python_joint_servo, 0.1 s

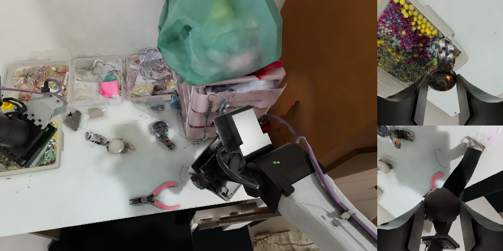R joints 18 68 47 -44 -1 68, 237 -113 114, 40 15 -91, -67 -63 -40, 49. L joints 7 103 74 -47 12 50, 357 261 71, 25 -18 -95, -70 -72 -5, 40. Camera 72 -11 673, 46 -14 -88, -16 -98 8
right.servo_j([0.322, 1.183, 0.826, -0.776, -0.023, 1.178])
right.gripper.move(0.049)
left.servo_j([0.114, 1.799, 1.287, -0.821, 0.211, 0.866])
left.gripper.move(0.040)

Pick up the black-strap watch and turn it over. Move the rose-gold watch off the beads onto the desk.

right.servo_j([0.205, 1.192, 0.847, -0.788, -0.335, 1.196])
right.gripper.move(0.006)
left.servo_j([0.088, 1.735, 1.238, -0.906, 0.294, 1.108])
left.gripper.move(0.000)
